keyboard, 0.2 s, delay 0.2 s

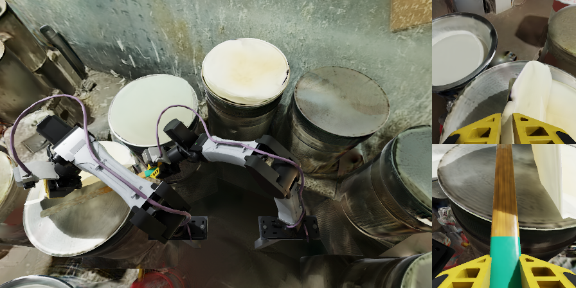R -234 749 285, -82 43 -38, -43 -3 90, 18. L -454 603 175, -68 57 -45, -55 0 83, 9. Camera 1694, -2 89 46, 100 2 0

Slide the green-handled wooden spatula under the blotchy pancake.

R> a11 r5 w4 x18 L> d16 f2 s22 x9
